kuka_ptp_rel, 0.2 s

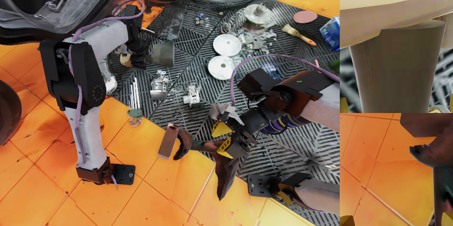R joints 32 89 61 -68 -56 -47, 130 -67 148, -50 66 -56, 76 2 -65, 66. L joints -8 135 110 -46 1 -91, 528 233 25, 32 -7 -94, 94 -12 33, 77. Camera 78 61 563, 31 6 -95, 7 -100 -3

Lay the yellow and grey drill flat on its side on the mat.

R: GRIP(66.3)
L: PTP_REL {A1 -0.79, A2 -2.63, A3 0.27, A4 -3.00, A5 -1.76, A6 -0.34}
L: GRIP(77.8)
